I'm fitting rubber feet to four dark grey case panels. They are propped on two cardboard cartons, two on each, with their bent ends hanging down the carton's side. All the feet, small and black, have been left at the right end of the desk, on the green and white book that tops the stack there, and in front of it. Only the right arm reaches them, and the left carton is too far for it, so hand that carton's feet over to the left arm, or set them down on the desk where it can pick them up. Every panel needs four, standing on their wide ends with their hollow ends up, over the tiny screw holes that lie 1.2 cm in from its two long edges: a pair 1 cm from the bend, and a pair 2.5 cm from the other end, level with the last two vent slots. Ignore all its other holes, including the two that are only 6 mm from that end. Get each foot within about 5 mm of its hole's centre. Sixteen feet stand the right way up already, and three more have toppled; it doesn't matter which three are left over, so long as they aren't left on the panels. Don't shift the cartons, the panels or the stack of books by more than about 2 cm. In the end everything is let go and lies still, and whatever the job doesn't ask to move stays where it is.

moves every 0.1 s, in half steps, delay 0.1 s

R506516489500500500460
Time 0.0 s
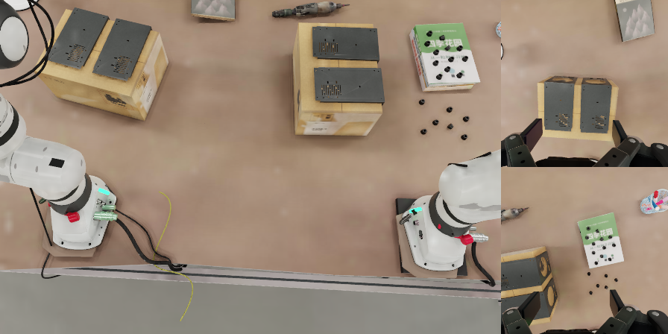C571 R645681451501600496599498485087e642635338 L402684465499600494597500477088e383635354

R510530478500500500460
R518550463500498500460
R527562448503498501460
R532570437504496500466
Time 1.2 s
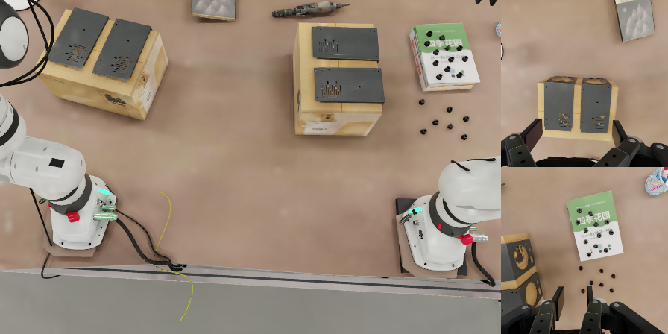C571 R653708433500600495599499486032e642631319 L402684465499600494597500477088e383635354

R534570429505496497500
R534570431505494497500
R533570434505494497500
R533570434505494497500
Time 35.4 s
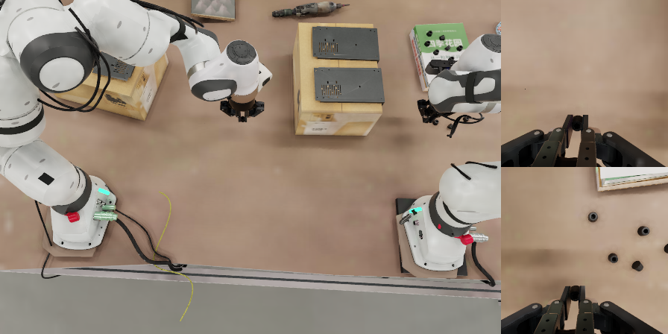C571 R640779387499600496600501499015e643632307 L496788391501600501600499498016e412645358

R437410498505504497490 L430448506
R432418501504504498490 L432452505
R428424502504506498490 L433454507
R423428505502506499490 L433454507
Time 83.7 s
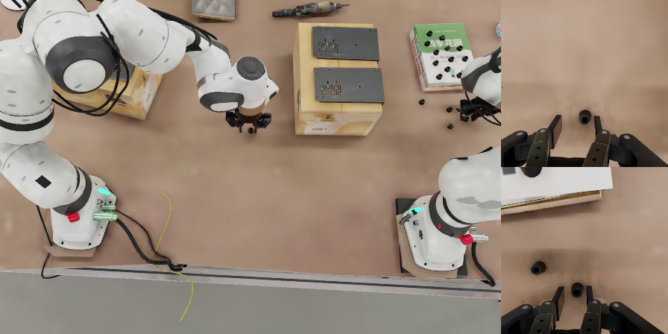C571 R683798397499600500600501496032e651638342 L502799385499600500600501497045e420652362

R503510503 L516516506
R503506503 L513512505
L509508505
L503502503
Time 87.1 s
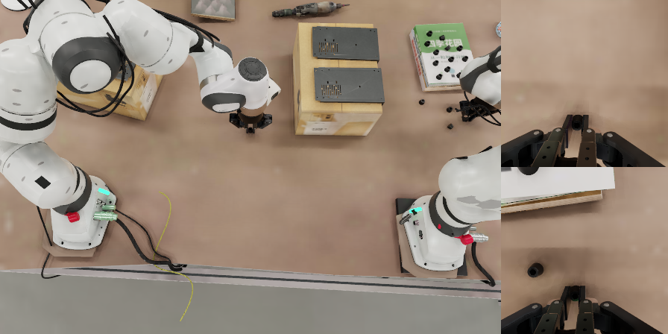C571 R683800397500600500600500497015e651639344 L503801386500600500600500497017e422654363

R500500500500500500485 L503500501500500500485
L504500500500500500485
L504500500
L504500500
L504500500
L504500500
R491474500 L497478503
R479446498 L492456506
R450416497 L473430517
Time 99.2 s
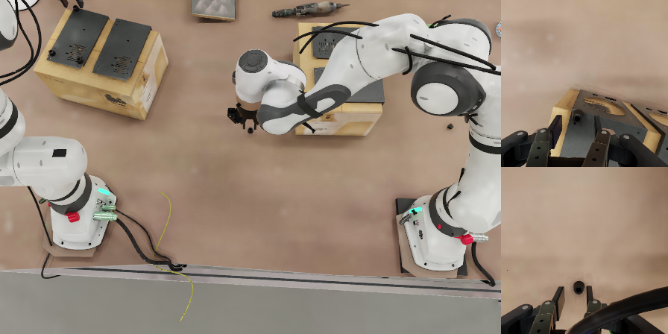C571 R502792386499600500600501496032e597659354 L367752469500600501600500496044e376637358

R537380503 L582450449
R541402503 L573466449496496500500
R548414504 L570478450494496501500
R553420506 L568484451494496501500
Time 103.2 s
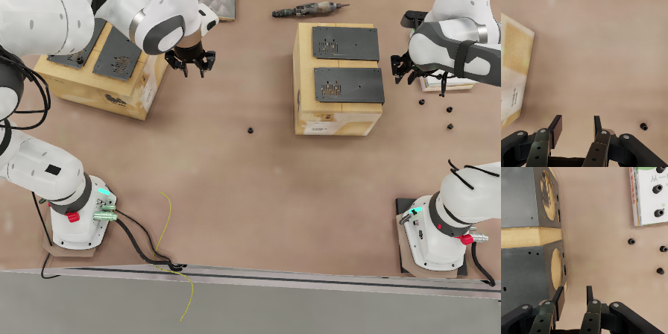C571 R614751402498600497600502495032e641632300 L463759410501600499600499496044e391632336

R594532518506494495500 L573536473
R594536518506494493500 L576538474
R594540518504494494500 L579538475
R591540520504494494500 L578538477
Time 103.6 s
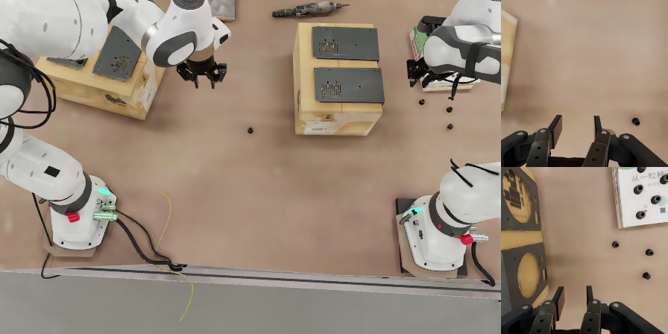C571 R626756402497600498600502495032e642632300 L470764404501600500600499496044e394633339

R591546522504496494500 L582540478
R594552523502496495500 L584542477
R591552522501494493500 L582542478
R591556522501494493500 L582544478
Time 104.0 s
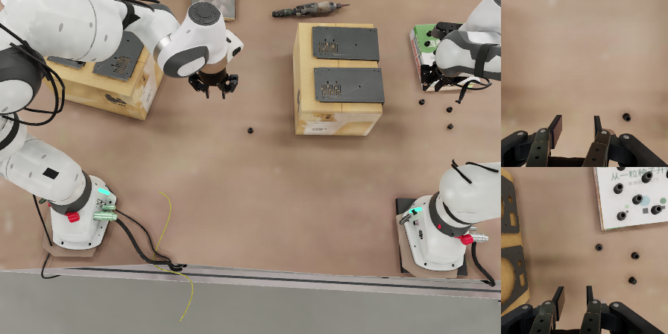C571 R638762402497600499600503495032e643632303 L478769398500600500600500496044e398634343

R592560523501494493500 L583548475
R589558521501494493500 L580546478
R589564521501494493500 L581552476
R591568520501494493500 L581554476
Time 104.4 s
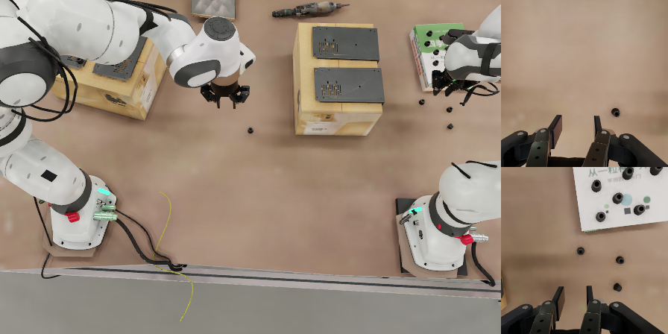C571 R649769403497600500600503495032e644631310 L486774393500600500600500496044e403637348

R586566520499494494500 L579554479
R584572519499494494500 L575560481
R578570521499494494500 L568560486
R570566523499494494500 L562560491
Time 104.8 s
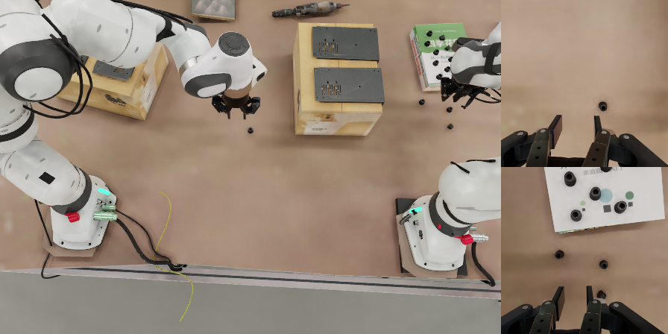C571 R659778402498600500600502495032e645632319 L494781387500600499600500496044e408641352

R560558525500494496500 L554552497
R550552528500496496500 L547548502
R541546527 L541542508
R534540526500496496500 L537536509
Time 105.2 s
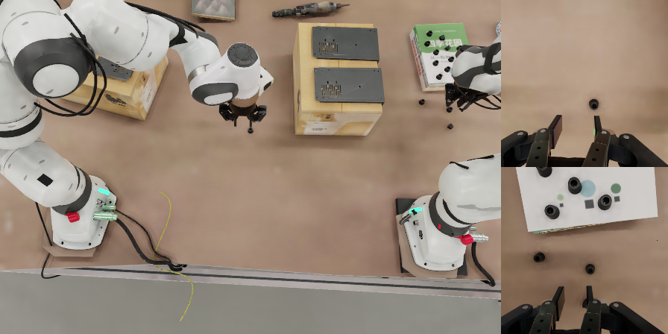C571 R666785402499600500600501495032e646633328 L498787385500600498600500496044e413644356

R530534526501494497500 L533532509
R529530524501494497500 L531530510
R527526525 L529526511
R526526523 L529526511
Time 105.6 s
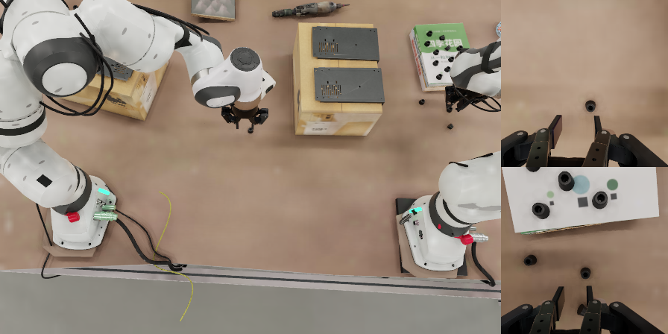C571 R667789402499600500600501495032e647634333 L499790384500600498600500496044e415646358

R522528525 L527526512
R522526523 L527526512
R520522524 L525522511
R517516523 L525518511
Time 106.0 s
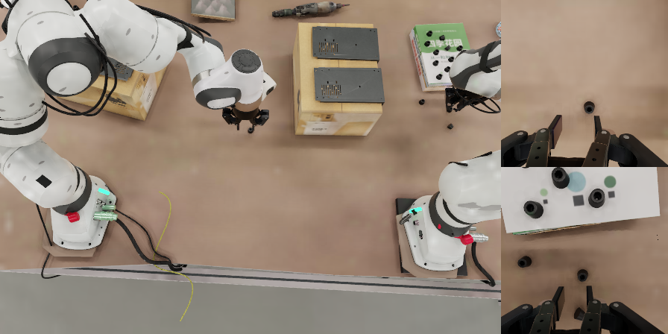C571 R668791402499600500600501495032e647635335 L500792384500600498600500496044e416647358

R515512524 L523514511
R515510524 L524512513
R515510524 L524512513
R514510520 L522512510
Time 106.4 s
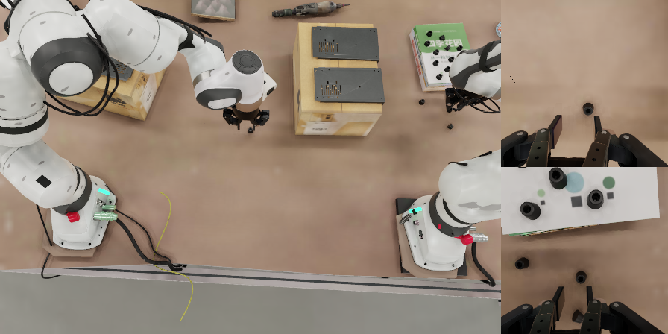C571 R669792403499600500600501496032e647635337 L501793385500600499600500497044e417648359

R509510514 L515510504
R503506507 L508506503
hold
L496498502
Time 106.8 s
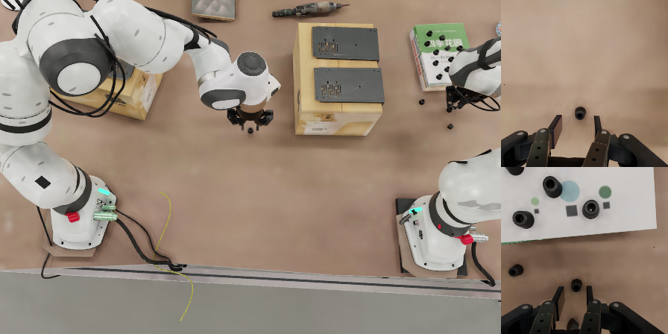C571 R671793406500600500600500497032e648636340 L503795385500600500600500497044e419650360

R499496498 L496496500
R499496498 L495496498
R498496496 L495496498
R498496496 L495496498
R498496496 L495496498
R498496496 L495496498
R498496496 L495496498
R498496496 L495496498
R498496496 L495496498
R498496496 L495496498
R498496496 L495496498
R498498496 L495496498
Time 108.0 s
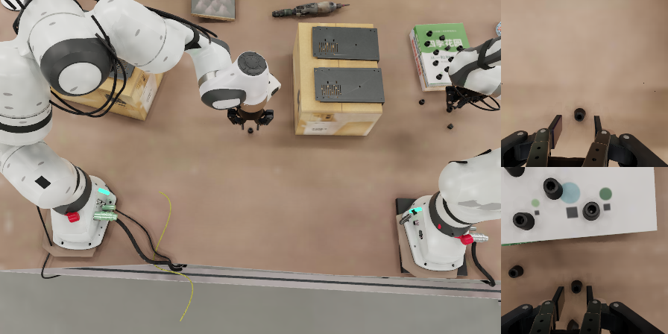C571 R671793406500600500600500498032e648636340 L503795386500600500600500497044e419650360

L495496498
L497498497
hold
hold
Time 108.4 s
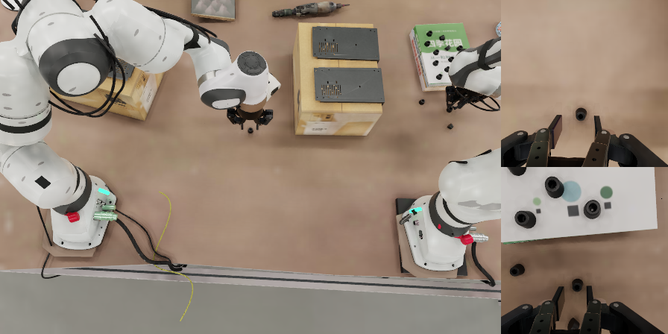C571 R670793405500600500600500498032e648636340 L503794386500600500600500497044e419650360

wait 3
R502512499 L503510501
R502520499 L504518500
R502524499 L504524500
R501528502 L507528501
R502532504 L510532502
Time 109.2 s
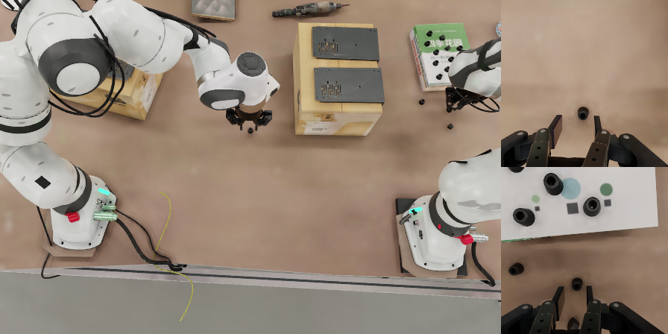C571 R670794405500600500600500497032e648636340 L502795385499600500600501497044e419650360

R500534504 L511536504
R501534506 L513536505
R501532506 L516536506
R502528508 L517532508
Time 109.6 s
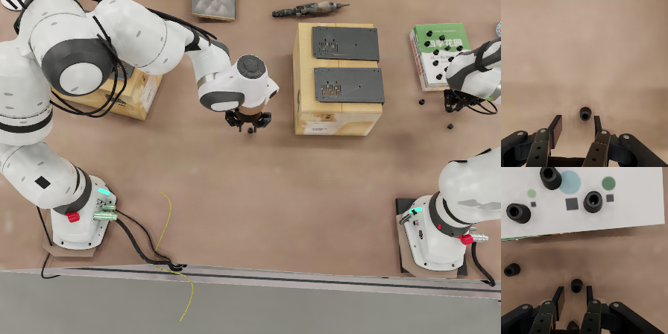C571 R670796404500600500600500497032e648637342 L501797384498600500600502497044e420651360

R502524508 L518528510
R502520510 L519524509
R502516510 L519520509
R502514510 L519520509
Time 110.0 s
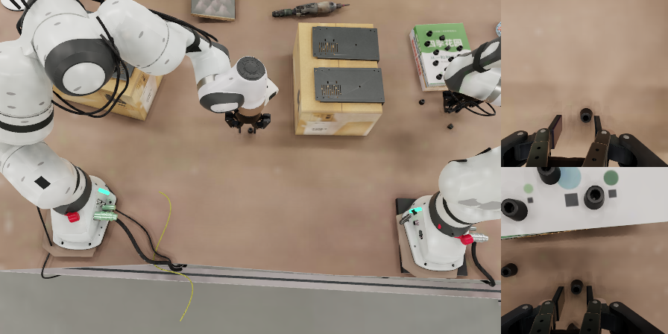C571 R670798404500600500600500498032e648638344 L501799384498600499600502497044e421651361

R502514510 L520518510
R502514510 L518518510
R502514510 L514514507
R502510510 L511508504
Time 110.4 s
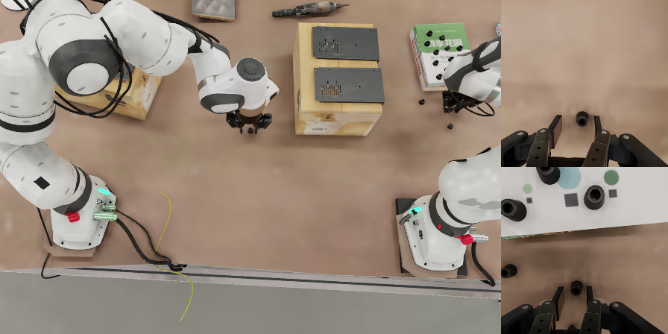C571 R670799404500600500600500497032e648638345 L502800385500600500600500497044e422653361

R503506507 L505502502
R502502504
L498496501
L497496499
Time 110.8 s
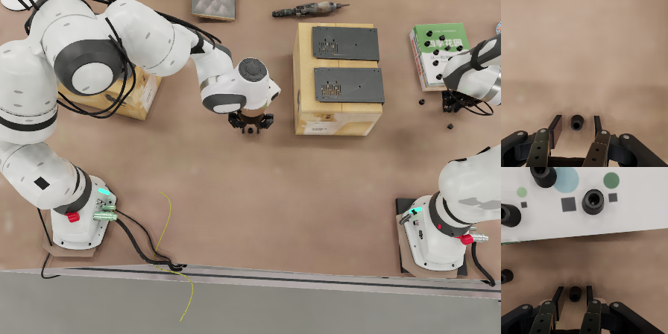C571 R671800406500600500600500498032e648639347 L504801386500600500600500497044e423654362

R499496498 L496496500
R499496498 L496496500
R499496498 L496496500
R499496498 L496496500
R499496498 L496496500
R499496498 L496496500
R499496498 L496496500
R499496498 L496496500
R499496498 L496496500
R499496498 L496496500
R499498498 L496496500
R498498496 L495498498
R498500496 L495500498
R497500495 L495500498
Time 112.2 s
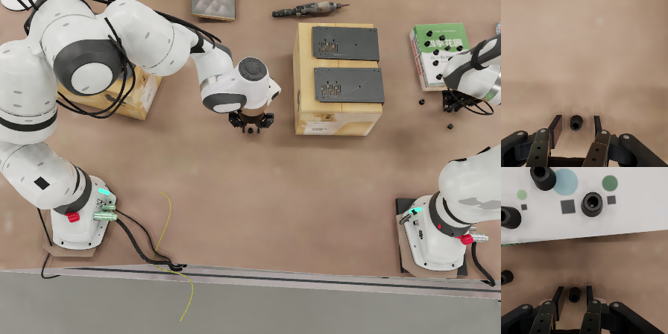C571 R671800406500600500600500497032e648639347 L504801386501600500600499497044e423654362

R498500496 L495500498
hold
hold
hold
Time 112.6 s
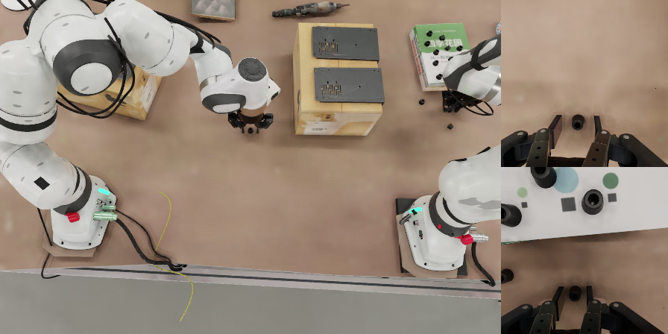C571 R671800405500600500600500497032e648639347 L503801386500600500600500497044e422654362

hold
hold
R500500500500500500468 L500500500498500501460
R500500500500500500468 L500500500498500501460
R500500500500500500470 L502500499498500501460
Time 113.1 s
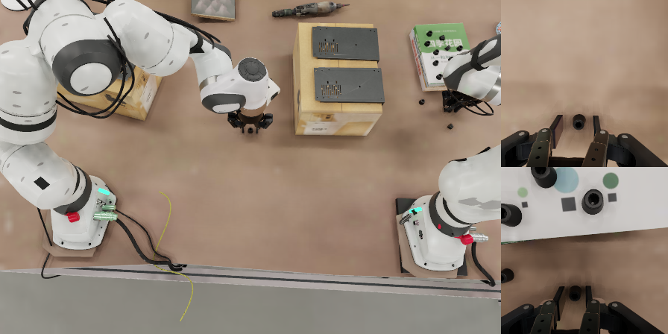C571 R671800405500600500600500497025e648639347 L503801386500600500600500497037e422653362

R500500500500500500480 L503500501500500500469
R500500500500500500484 L504500500500500500480
R500500500500500500484 L504500500500500500485
R500500500500500500484 L504500500500500500485
